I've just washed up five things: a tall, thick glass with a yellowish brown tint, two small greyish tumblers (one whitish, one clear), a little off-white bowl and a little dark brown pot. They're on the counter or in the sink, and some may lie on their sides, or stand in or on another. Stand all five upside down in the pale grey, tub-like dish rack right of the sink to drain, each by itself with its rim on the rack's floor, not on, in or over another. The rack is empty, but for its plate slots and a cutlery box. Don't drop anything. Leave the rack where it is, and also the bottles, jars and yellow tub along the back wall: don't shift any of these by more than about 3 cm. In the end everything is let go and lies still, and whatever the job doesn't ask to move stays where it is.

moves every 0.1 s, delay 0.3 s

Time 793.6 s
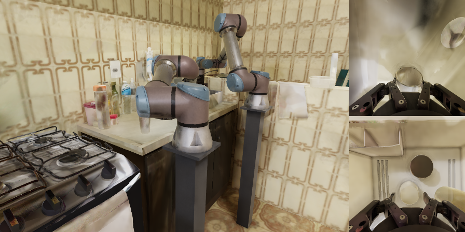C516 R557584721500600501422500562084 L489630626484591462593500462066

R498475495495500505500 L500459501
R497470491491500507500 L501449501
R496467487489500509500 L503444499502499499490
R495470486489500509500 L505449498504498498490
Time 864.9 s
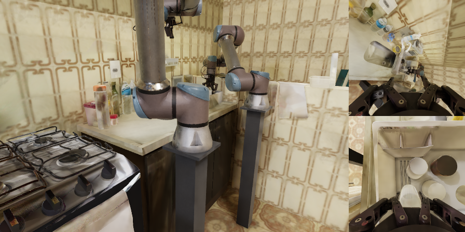C516 R577582708496600494422500562057 L501467576523558578516418556087

R500500500
hold
hold
hold
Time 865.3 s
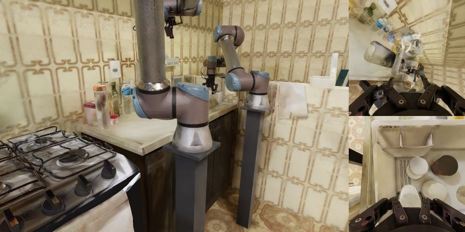C516 R577583708496600494422500562057 L501467576523558578516418556087

R500498500500500500516
R500498500500500500516
R500498500500500500516
R500499500500500500516
R500499501500500500516
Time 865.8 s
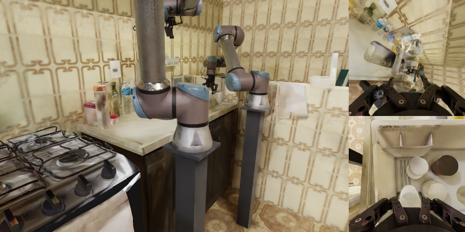C516 R577583708496600494422500562057 L501467576523558578516418556087

hold
hold
hold
hold
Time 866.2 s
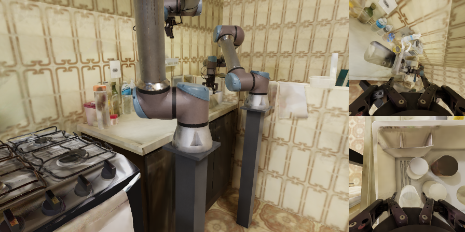C516 R577583707496600494422500562073 L501467576523558578516418556087

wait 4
R500490499
R500479499
R500468499
R500459500
R499459501
R498462501
R494454502501500500510
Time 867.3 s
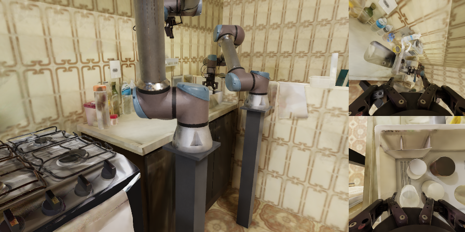C516 R577579707496600494422501562073 L501467576523558578516418556087

R490446503501500500510
R485434504501500500515
R480425505501500500515
R478422506500500500509
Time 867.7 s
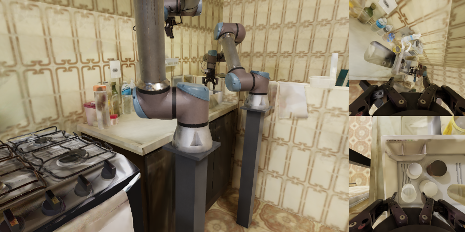C516 R576569708496600494422500562073 L501467576523558578516418556087

R476422506500500500505
R480434505
R483446504
R488464502
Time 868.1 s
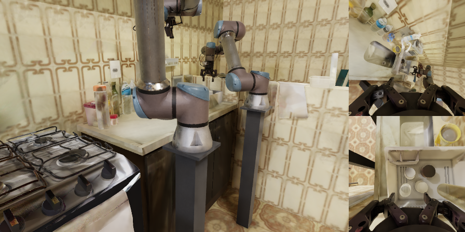C516 R572553709496600494422500562087 L501467576523558578516418556087

R492477501
R495487500
R497493500
R498497500
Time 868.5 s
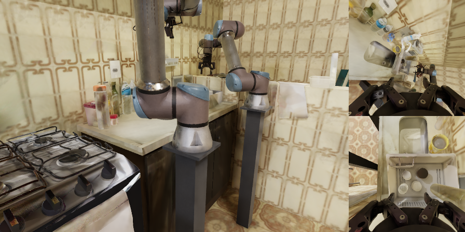C516 R568540710496600494422501562088 L501467576523558578516418556087

R499498500
hold
hold
hold
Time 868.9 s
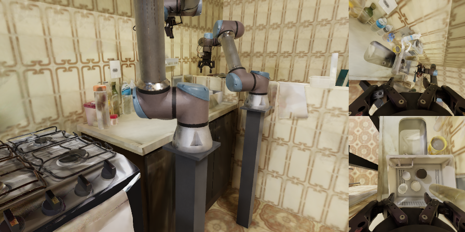C516 R567538711496600494422500562088 L501467576523558578516418556087

hold
hold
hold
hold
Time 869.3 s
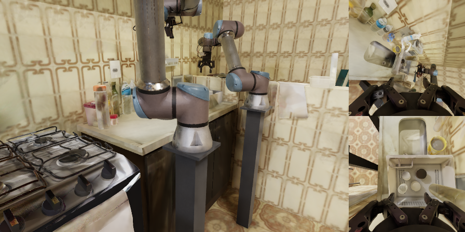C516 R567537710496600494422500562088 L501467576523558578516418556087

hold
hold
hold
hold
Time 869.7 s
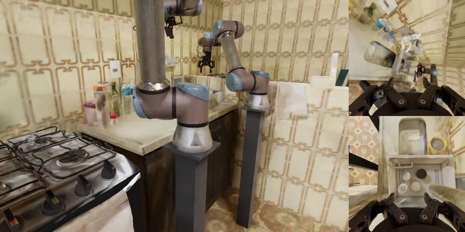C516 R567537710496600494422500562088 L501467576523558578516418556087

hold
hold
hold
hold
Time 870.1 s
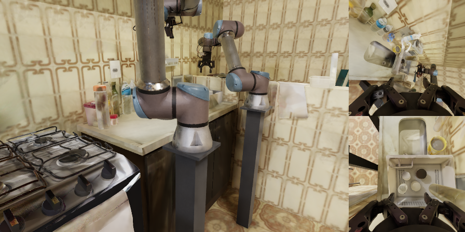C516 R567537710496600494422500562088 L501467576523558578516418556087

done
